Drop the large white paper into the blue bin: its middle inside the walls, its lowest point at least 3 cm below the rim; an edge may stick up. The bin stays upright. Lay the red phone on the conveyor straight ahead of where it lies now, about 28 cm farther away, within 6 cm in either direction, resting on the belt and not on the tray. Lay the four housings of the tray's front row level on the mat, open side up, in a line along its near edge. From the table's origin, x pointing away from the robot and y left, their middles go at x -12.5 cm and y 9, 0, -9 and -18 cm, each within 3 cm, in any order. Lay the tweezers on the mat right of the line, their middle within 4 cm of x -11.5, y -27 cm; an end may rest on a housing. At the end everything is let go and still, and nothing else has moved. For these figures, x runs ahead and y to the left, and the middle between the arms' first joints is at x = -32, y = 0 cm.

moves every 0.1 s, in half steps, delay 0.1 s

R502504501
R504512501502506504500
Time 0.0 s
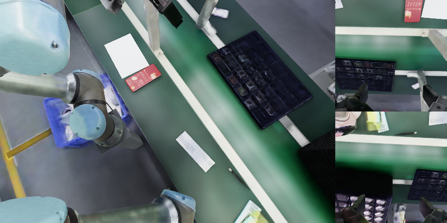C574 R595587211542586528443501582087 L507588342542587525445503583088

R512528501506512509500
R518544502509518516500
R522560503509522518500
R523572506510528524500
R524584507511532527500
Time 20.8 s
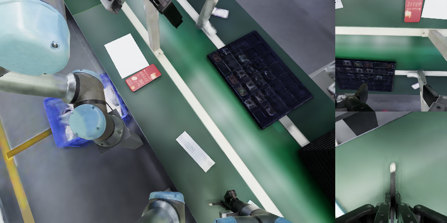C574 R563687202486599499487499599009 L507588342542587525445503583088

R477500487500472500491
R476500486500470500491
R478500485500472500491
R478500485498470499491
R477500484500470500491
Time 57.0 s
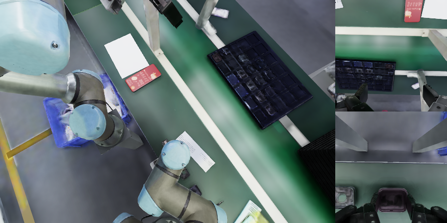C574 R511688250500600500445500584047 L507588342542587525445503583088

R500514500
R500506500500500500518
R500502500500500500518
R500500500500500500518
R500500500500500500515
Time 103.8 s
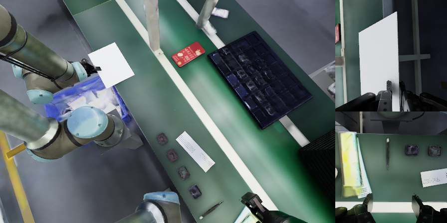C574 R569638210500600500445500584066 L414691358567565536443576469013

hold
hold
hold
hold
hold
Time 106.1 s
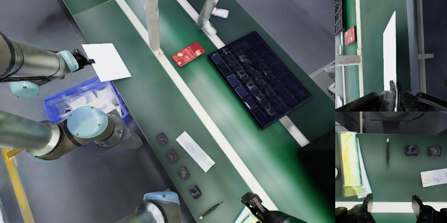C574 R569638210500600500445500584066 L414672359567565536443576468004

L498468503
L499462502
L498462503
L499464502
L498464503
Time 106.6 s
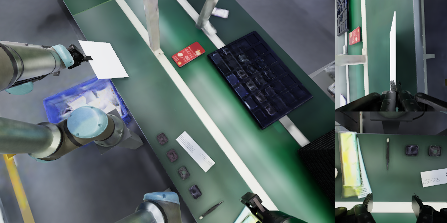C574 R569638210500600500445500584066 L414666359567565536443576468002

L499464502
L498464503
L501476503
L501488503
hold
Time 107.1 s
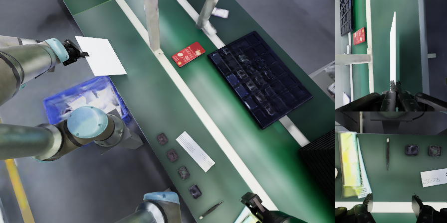C574 R569638210500600500445500584066 L413659359567565536443576468002

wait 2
L493496503498500503498
L473494508492498512498
L443486517481492524498
L414474519475488534498
L395456516469484542498
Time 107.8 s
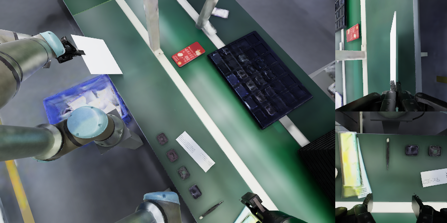C574 R569638210500600500445500584066 L407658361560573533438568462002

L385438506470482545498
L386424497471478546498
L396418490475478541498
L415426486482482534498
L445448489488490521498
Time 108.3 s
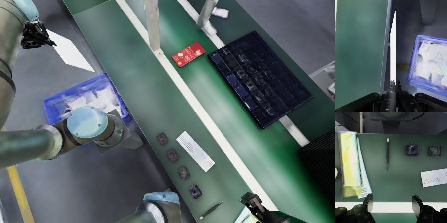C574 R569638210500600500445500584066 L383643361527594520428534440002

L476476493495496511498
L494492498
hold
hold
hold
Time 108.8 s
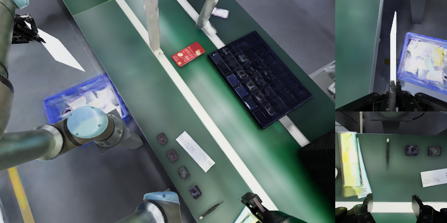C574 R569638210500600500445500584066 L378639360520596517428526436002

L493510503
L475536512496496502498
L448576520490490508498
L424620523483484510498
L406656518478480514498
L395686508475478515498
L394706493473478518498
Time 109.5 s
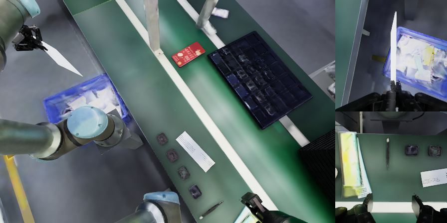C574 R569638210500600500445500584066 L363661364511599509433514427002

L398720472472476520498
L407720451472476520498
L419714430474478521498
L434696419475480519498
L450674413478482519498
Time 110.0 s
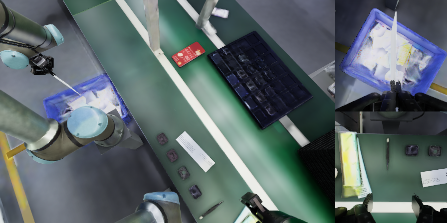C574 R569638210500600500445500584066 L342709356496599489447489416002

L465642420481484514498
L478606432485490512498
L488564453491494506498
L496528478495498504498
L500508493
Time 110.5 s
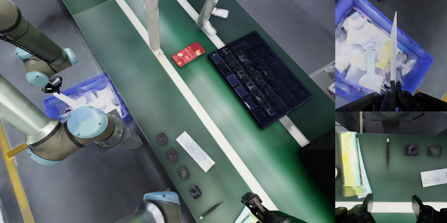C574 R569638210500600500445500584066 L335734341488596477456474414002

hold
hold
hold
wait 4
L500500500500500500540
L498500499500500500540
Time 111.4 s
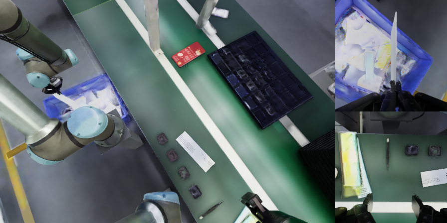C574 R569638210500600500445500584066 L335735341488596476457473414002

L498500499500500500540
L500500500500500500540
L500500500500498500540
L500500500500498500540
L500500500500500500536
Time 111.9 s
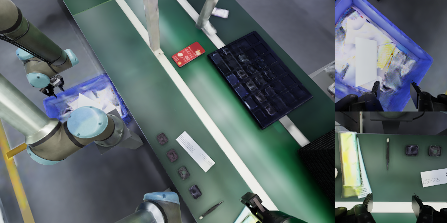C574 R569638210500600500445500584066 L335735341488596476457473414058

L499500502500500500524
L499500502500500500511
hold
hold
hold
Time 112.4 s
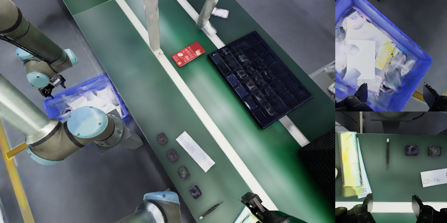C574 R569638210500600500445500584066 L335735341488596476457473414088

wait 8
L502486504
L508450517504502498500
L516398533507504497500
L528352541509508497500
L543324536509508497500
L555312525511508495500
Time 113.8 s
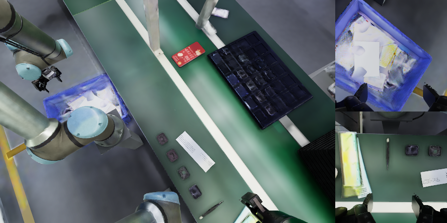C574 R569638210500600500445500584066 L338716346489597480454477414088

L564320509511508495500
L564340495509508494500
L555376487508506496500
L538422487505504496500
L518464495
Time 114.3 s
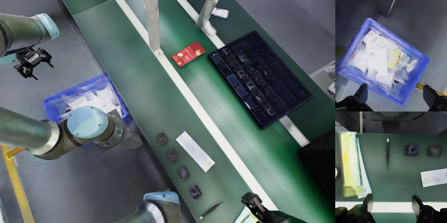C574 R569638210500600500445500584066 L351681347492599487449485416088

L506490499
hold
hold
hold
hold
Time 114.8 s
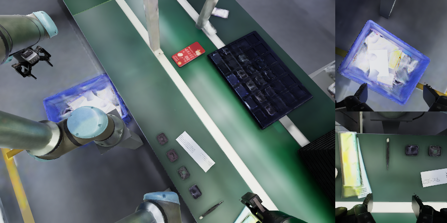C574 R569638210500600500445500584066 L353678346493599487448485416088

hold
hold
hold
hold
hold
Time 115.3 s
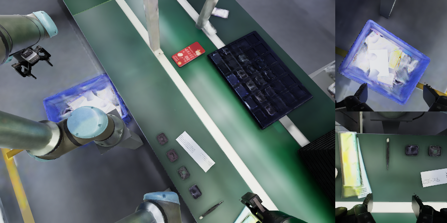C574 R569638210500600500445500584066 L353678346492599488448485416088

hold
hold
hold
hold
hold
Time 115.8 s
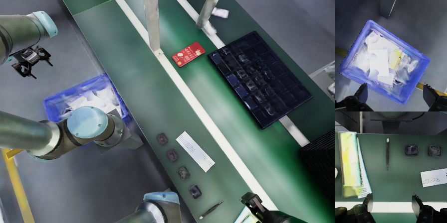C574 R569638210500600500445500584066 L353678346492599488448485416088

done
